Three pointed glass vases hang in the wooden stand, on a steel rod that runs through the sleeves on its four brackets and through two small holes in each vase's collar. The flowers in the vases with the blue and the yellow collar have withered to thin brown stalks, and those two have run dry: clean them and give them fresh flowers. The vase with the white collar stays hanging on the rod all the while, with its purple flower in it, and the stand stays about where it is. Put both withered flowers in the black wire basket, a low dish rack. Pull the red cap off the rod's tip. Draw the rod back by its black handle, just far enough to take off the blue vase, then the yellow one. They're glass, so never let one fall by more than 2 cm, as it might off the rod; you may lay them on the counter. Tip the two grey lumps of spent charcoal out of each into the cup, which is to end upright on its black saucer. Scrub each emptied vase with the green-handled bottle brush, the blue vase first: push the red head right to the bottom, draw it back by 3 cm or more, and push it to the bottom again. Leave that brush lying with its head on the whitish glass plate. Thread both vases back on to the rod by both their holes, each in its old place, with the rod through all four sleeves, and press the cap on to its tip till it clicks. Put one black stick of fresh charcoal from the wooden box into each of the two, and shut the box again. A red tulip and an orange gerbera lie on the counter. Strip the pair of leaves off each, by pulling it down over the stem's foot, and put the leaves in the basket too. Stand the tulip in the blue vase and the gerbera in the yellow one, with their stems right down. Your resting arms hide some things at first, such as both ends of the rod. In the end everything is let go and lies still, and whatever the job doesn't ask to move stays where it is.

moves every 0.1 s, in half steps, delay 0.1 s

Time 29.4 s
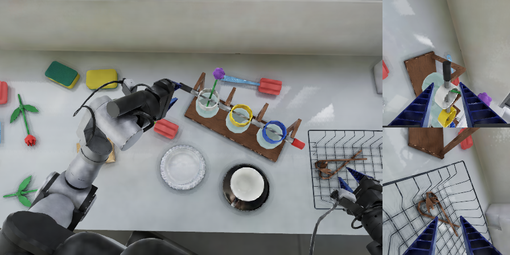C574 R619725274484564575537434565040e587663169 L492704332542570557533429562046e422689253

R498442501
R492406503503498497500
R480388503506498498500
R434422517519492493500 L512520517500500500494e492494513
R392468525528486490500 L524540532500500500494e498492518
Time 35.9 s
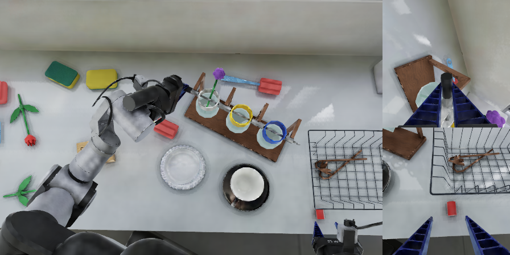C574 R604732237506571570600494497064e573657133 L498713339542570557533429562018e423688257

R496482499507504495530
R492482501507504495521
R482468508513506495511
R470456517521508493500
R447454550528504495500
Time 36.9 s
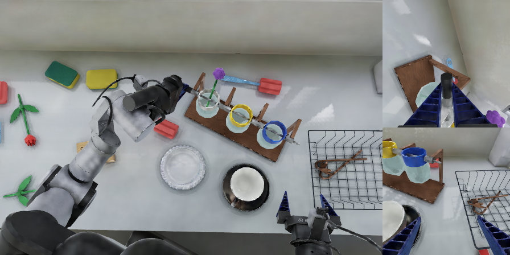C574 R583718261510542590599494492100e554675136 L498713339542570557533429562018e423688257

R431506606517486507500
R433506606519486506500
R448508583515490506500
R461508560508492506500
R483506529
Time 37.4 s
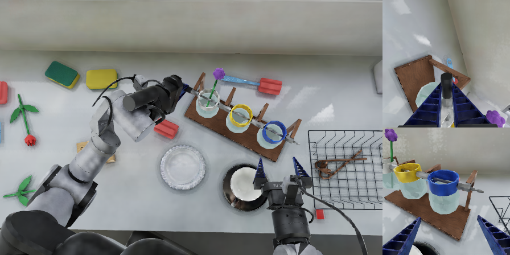C574 R567719286498527596600500503100e555685153 L498713339542570557533429562018e423688257

R496504508
R501504497
hold
hold
R501508521
R501514544
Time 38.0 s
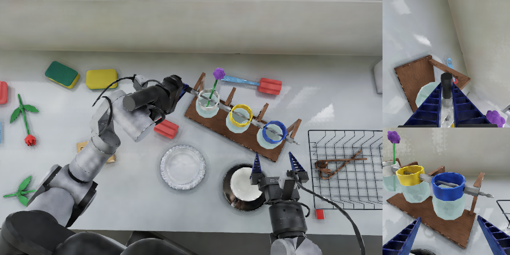C574 R565719289496526596600501504100e556686157 L498713339542570557533429562018e423688257

R496516563502500499500
R498518566
R498516556
R499512545
R500508523500500500460
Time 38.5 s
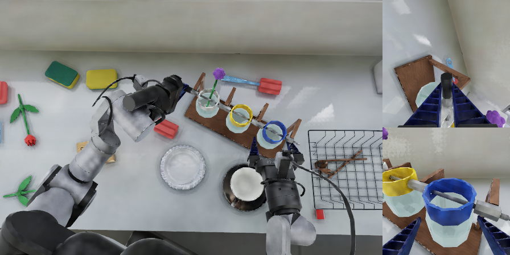C574 R565723303496525597600500504100e556689170 L498713339542570557533429562018e423688257

R501504508500500500460
R503504501500500500460
R500502500500500500460
R502504499499500498460
R502502499500500500460
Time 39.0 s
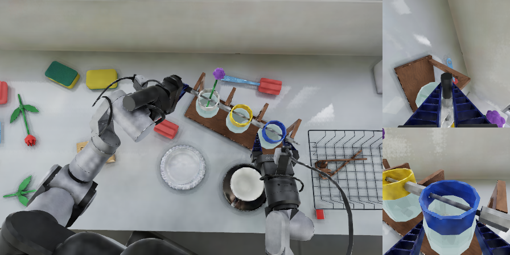C574 R564723305496525597600500504076e556689173 L498713339542570557533429562018e422687257

R500498500 L482500510
R500494500 L464500519
R500496500 L447500529
R503496501 L441500531
R504498501 L439500532
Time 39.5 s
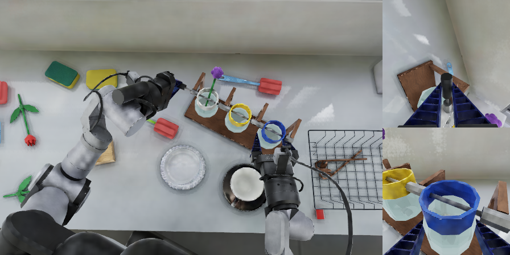C574 R564723305496525597600500504076e555689173 L491713343543570557534429562018e418686258

R504498501 L441500531
R504498501 L443500530
R503498501 L441500531
R503498501 L441500531
R503498501 L441500531
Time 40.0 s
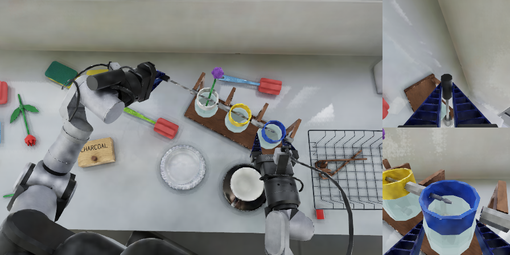C574 R564723305496525597600501504076e555689173 L478713350543570557534429562018e410683259

R503498501 L447500529
R503498501 L452500525e491494503
R503496501 L471500514e498500501
L489500506
hold
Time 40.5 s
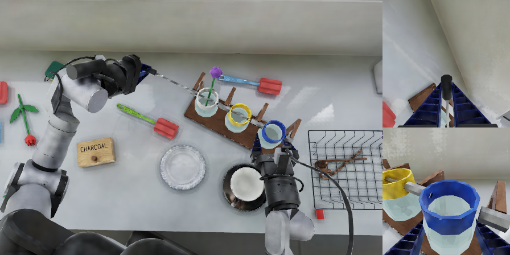C574 R564723305496525597600500504076e555689172 L468713355542570557534429562018e407681260

hold
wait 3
R487496475
R474494450 L500500500
R474490424501496489490
R484480412502490476490
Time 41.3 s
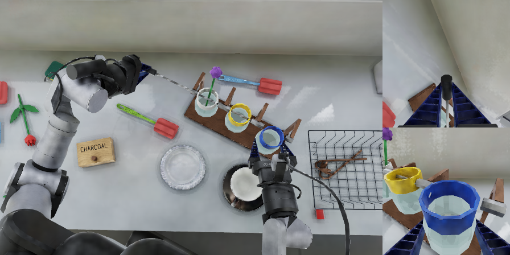C574 R561721299496524597600498505076e554689166 L468713355542570557533429562018e407681260

R498478427507482453490
R503482446512474437490
R501490461513472434490
R500496470511472433490
R500498477511472433490
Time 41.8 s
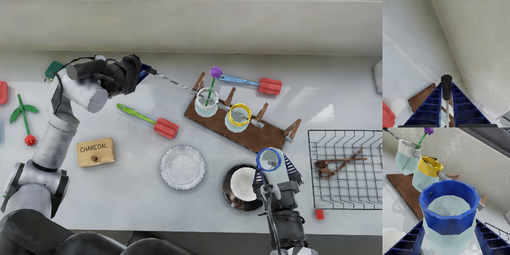C574 R562716284490519598587455518076e567678152 L468713355542570557533429562018e407681260

R503498478511472433490
R503498478511472433490
R503498478512472432490
R504500482509478446490
R504502486506484462490
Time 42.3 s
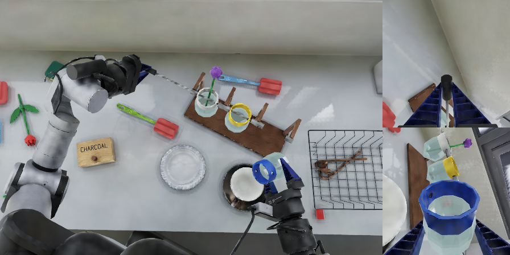C574 R562714279475520595531409527076e580666153 L468713355542570557533429562018e407681260

R502500493504492480490
R503502497
hold
hold
hold
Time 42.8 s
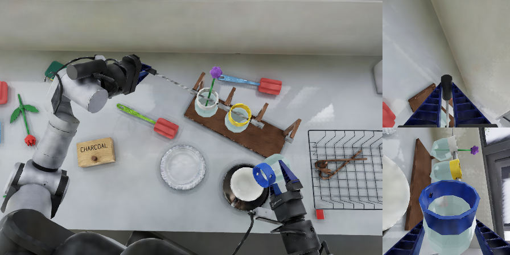C574 R563714278473521594517405526076e582664153 L468713355542570557533429562018e407681260

hold
R497500499505496483490
R491500499510492467490
R485498501513490453490
R483496500518488441490
R480494498519488445490
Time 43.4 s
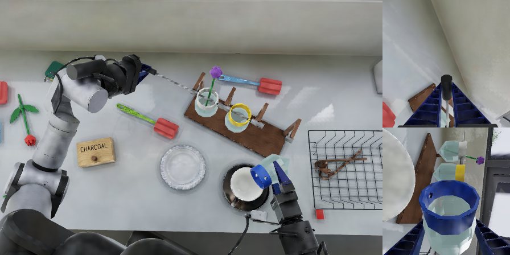C574 R561714277473521594486403518076e579666151 L468713355542570557533429562018e407681260

R480496496516490448490
R477496495515490450490
R475494496515488450490
R477496493515490452490
R476496491514490455490
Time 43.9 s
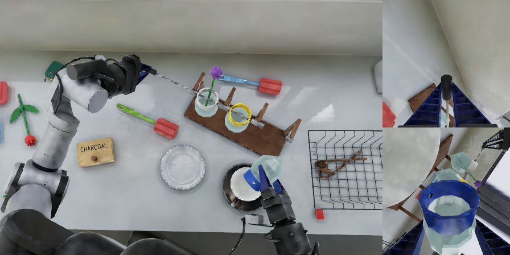C574 R555713276473521594438421500076e574670149 L468713355542570557533429562018e407681260

R475496490513490457490e498498494
R477494493515490457490e501496497
R474500492510490463490
R478498493508492470490
R488498496505496483490
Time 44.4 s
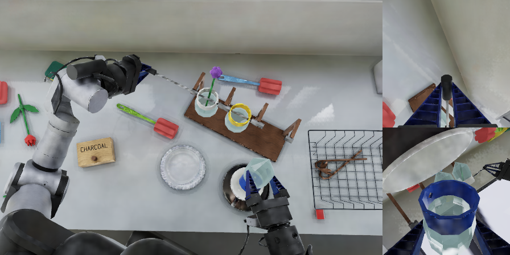C574 R549712274473521594413452485076e573671147 L468713355542570557533429562018e407681260

hold
hold
hold
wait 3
R521506480483504489490
R543510458467506480490
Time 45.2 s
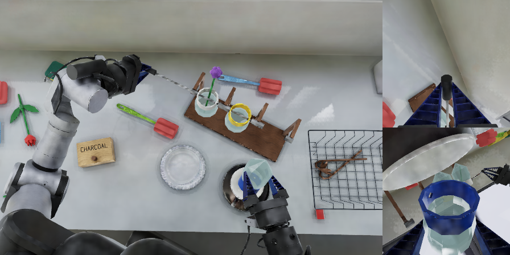C574 R549712273474524594411458486076e573668146 L468713355542570557533429562018e407681260

R562510436453506468490
R573512424444506460490
R571518425439506464490
R566528428436504467490e557408537
R559548437433502477490e551444567
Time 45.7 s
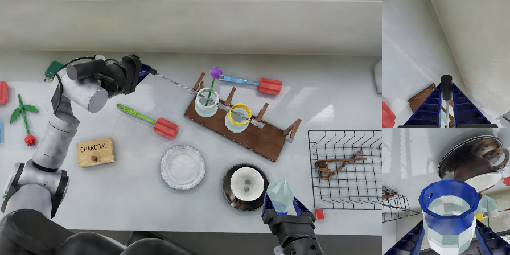C574 R567719255494571570401485507076e587645144 L468713355542570557533429562018e407681260

R554562447430504486490
R547564465445502489490
R531556481463502496490
R518556485477502500490
R513550495490502497490
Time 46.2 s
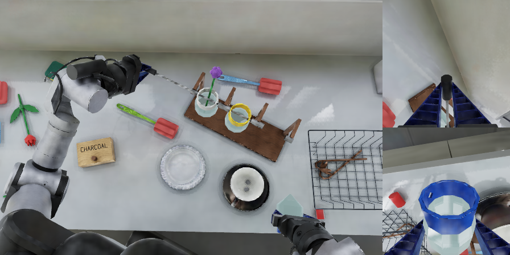C574 R577734243503596527401499513076e594643160 L468713355542570557533429562018e407681260

R507548495
R503546497
R503528497498500501519
R502510495498500501519
R504502499500502500515
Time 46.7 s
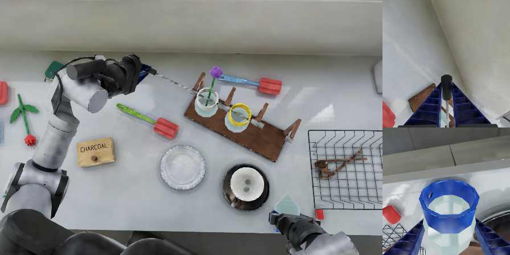C574 R578744243503597525401500513085e593650162 L468713355542570557533429562018e407681260

R504502499
R503502497
R503502497
R503502497
R503502497
R503502497
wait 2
R501470491
R499438484
R508414487501516516500
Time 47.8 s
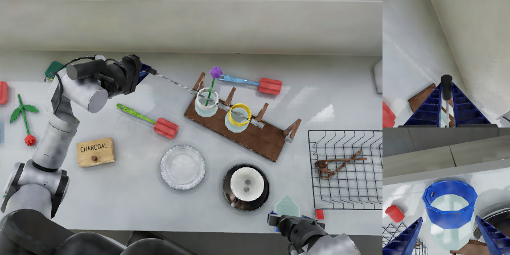C574 R579740241503597524401500514094e594646161 L468713355542570557533429562018e407681260

R516408486501532534500
R535424498504546541506
R539448503504554549506
R534466512503556552500
R522472522502556550500
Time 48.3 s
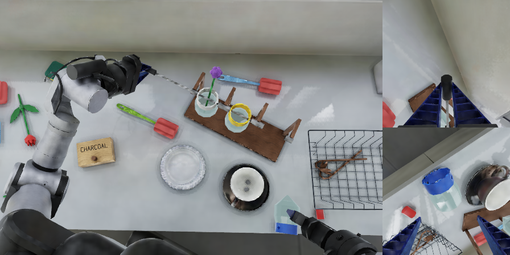C574 R582721240476592530420464548099e596627155 L468713355542570557533429562018e407681260

R500478538501556552500
R485484548504556554500
R467490558504554554500
R460496562502554554500
R448498571504554554500
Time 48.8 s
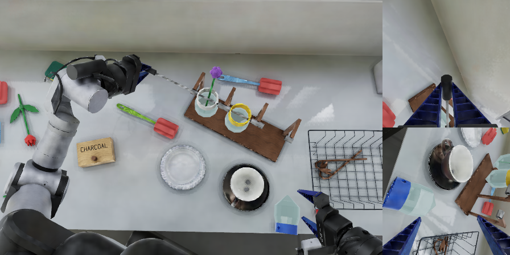C574 R579717251455573551480436575099e594636154 L468713355542570557533429562018e407681260

R443502573504554554500
R431504577504552556500
R430504579504552554500
R428504580504552554500
R424504579504552556500
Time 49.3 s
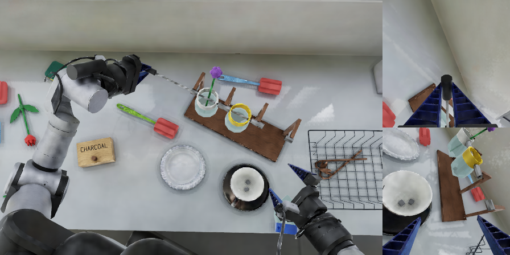C574 R565717272458548577552443564099e591651158 L468713355542570557533429562018e407681260

R423504577504552556500
R423504577504550554500
R423508577503548552500
R422508576501550552500
R441506561502542544500
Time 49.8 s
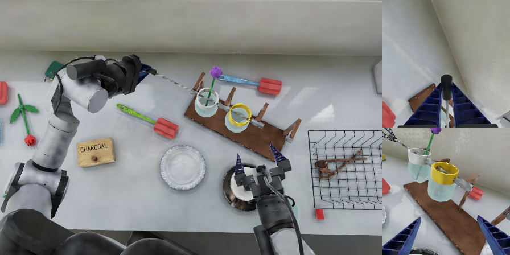C574 R548719293484529594596481522099e588663175 L468713355542570557533429562018e407681260

R453502548503530533500
R481504526500516517500
R493498509
R503498503
hold
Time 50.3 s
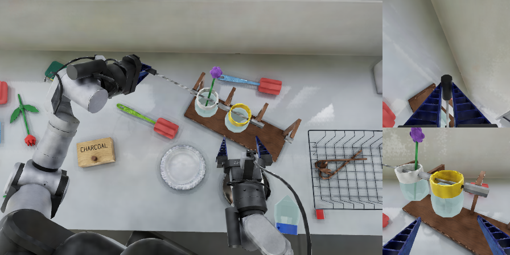C574 R540720301496527596600500504099e578675183 L468713355542570557533429562018e407681260

hold
R500502525
R498508549502502499500
R495510565
R496514567
R499510559
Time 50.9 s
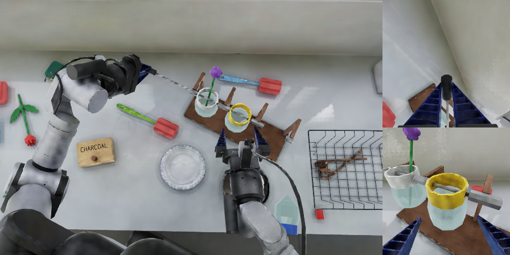C574 R540722311497526597600500503099e574677189 L468713355542570557533429562018e407681260

R497510547
R498506526501500502460
R497500510501500502460
R496498501500500500460
R498498501500500500460
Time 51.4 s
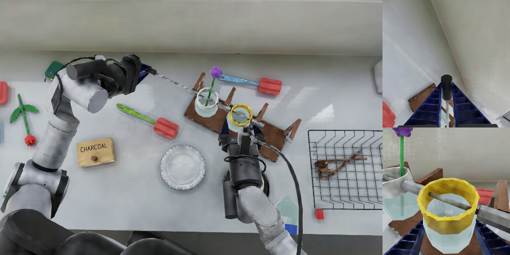C574 R540724319497526597600500503076e571678196 L468713355542570557533429562018e407681260

R499498503502500499460
R497498503502500499460
hold
hold
hold
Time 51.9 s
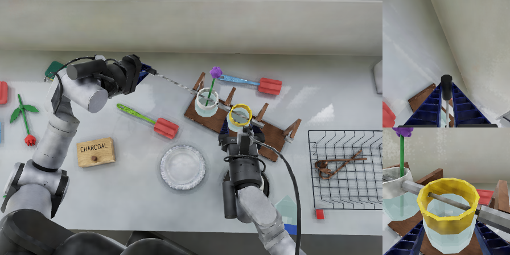C574 R540724319497525597600500503076e570678196 L468713355542570557533429562018e406681260

R498496501 L482500510
R500492500 L462500519
R501494502 L447500529
R501494502 L445500530
R499496503 L445498530
R498496501 L445498530
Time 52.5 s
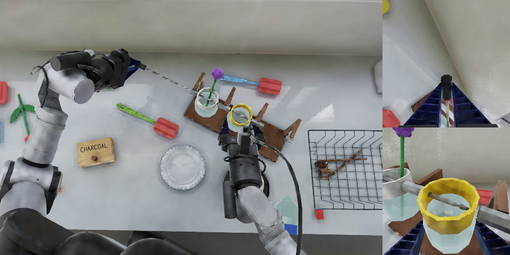C574 R540723319498526597600500502076e570678196 L458713360543570557534429562018e403678262

R498496501 L447498529
R499496503 L447498529
R499496503 L450498528
R498496501 L454498526
R498496501 L476498515
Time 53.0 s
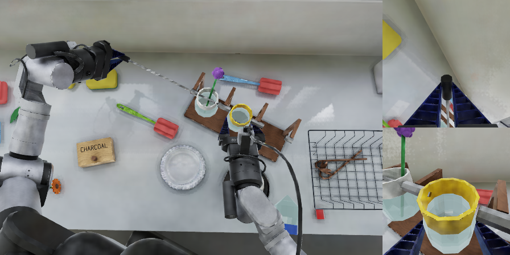C574 R540723319498526597600500502076e570678196 L444713367542570557534429562018e399674265

R498496501 L492498507
R498496501
R498496501
R498496501 L501496502
L501496502
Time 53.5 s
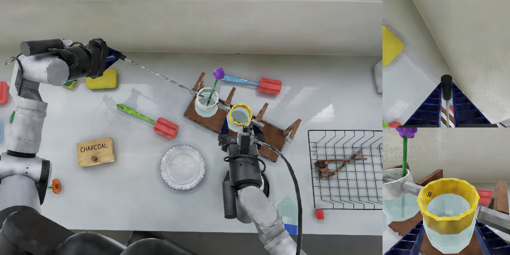C574 R540723319498525597600500503076e571678195 L442713368542571557534429562018e399673266

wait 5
R488496477 L500498500500500500525
R475492452 L500500500500500500525
R480494429502492487490 L500502500500500500519
R495490419503486472490 L501504497
R532490421507480453490 L501504497
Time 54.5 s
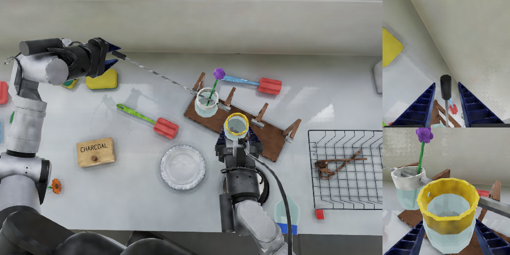C574 R538720308496524597599491506076e574677188 L442712369542570558533429562042e399673266

R551486427511474439490 L501504497
R566492428511474433490 L501504497
R558492429511474435490 L501504497
R557492434509474435490 L501504497
R559490437509474433490 L501504497
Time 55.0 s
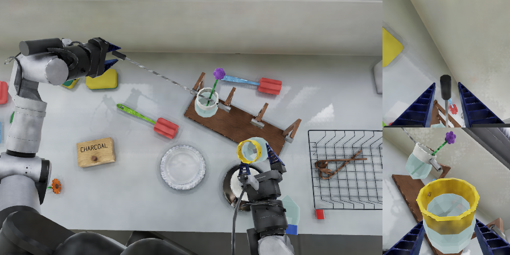C574 R551716290485518597573436523076e586665172 L442712369542570558533429562042e399673266

R550490449511474435490 L501504497
R540498457511474435490 L501504497
R531502468510482448490
R523500481508486461490
R509500490502492480490
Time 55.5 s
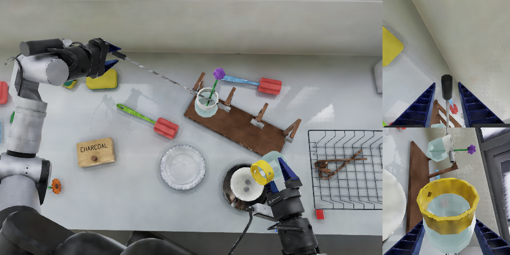C574 R562713279474520594522406526076e592653165 L442713369542570557533429562042e399673266

R508502497
hold
hold
hold
R496500499507496483490
R489498499511492464490
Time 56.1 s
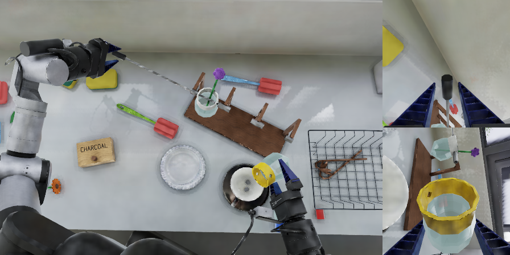C574 R563713278473521594513404525076e592652165 L442713369542570557533429562042e399673266

R485498499515490450490
R480496498518488441490
R477496495516488444490
R475496494515488446490
R475496494516488448490
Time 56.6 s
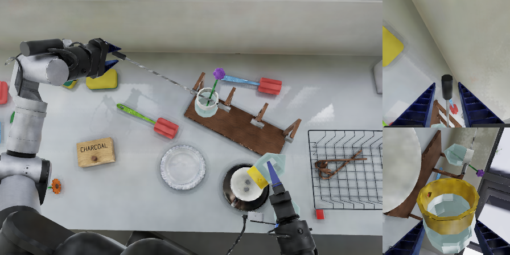C574 R558712278473521594462408510076e590656162 L442713369542570557533429562042e399673266

R474496492516488450490
R476498491515490452490
R475498490514490455490
R475496490512490456490
R475498490513490453490
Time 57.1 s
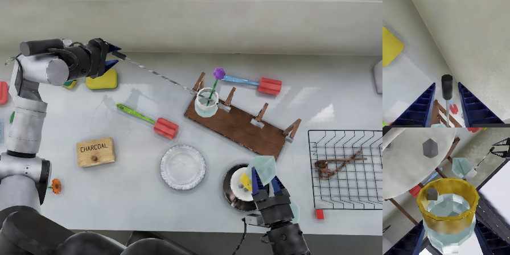C574 R552712276473520594426433493076e587659159 L442713369542570557533429562042e399673266

R478496491512492460490
R482498491510494467490
R488498496505496483490
R495500498
hold
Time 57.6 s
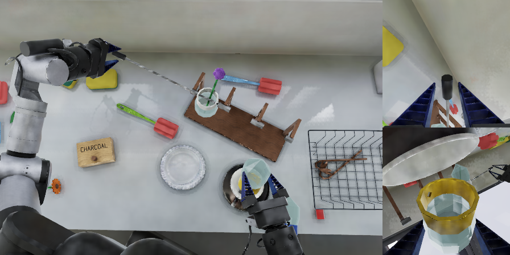C574 R548711274473521594409462482076e585661155 L442713369542570557533429562042e398673266

hold
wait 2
R484506514485488494490 L490482482
R468510530468478488490 L477464465
R459496546468474486490 L488494434499504503500
R466492537473478490490 L500512451
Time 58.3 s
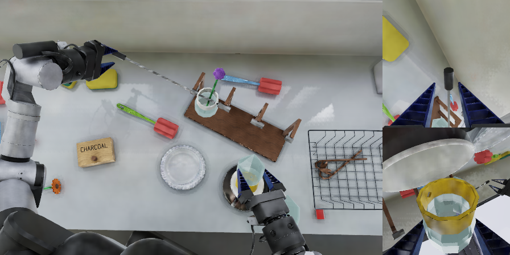C574 R543714277465538585409465478076e586661159 L440709363542571557534429562042e395673262

R466500542461474486490 L507534436494504502500
R453516554448474478490 L515546414479506505500
R466502548468484481490 L512540437478504503500
R461510547463484479490 L515536444476506504500
R458556544447504463490 L520556417452506508500
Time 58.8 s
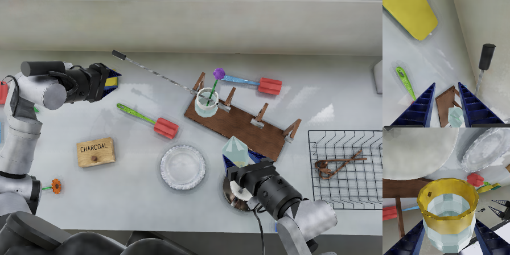C574 R533717287459571557409469473076e583667180 L442719346542579545539440570042e393676255

R451556561453520451490 L525566402437508509500
R457568534464522457490 L518546430451506506500
R473562526476522466490 L512536449463504504500
R489562510485514480490e456488562 L507516477482502502500
R492554507492506490490e478486535 L501502496
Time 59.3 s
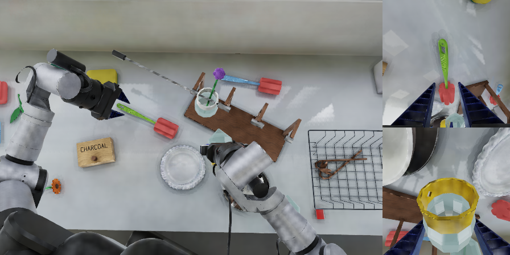C574 R524733297494595532400495497076e568669215 L447732327538592507545475586042e396674263

R505552502497502492490
R497548499
R499530496497500499518
R501512496497500499518
R499502498500500500515e506490506 Le491490505
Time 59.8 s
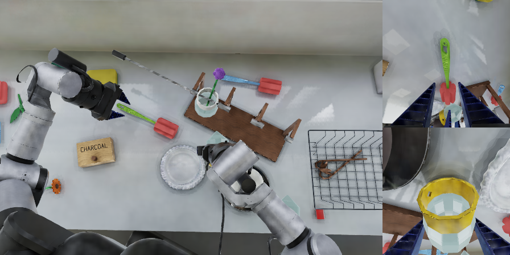C574 R524743297499595530400499499085e564668219 L447732327538592506545476586042e396673263

Re506490506 Le491490505
hold
hold
hold
hold
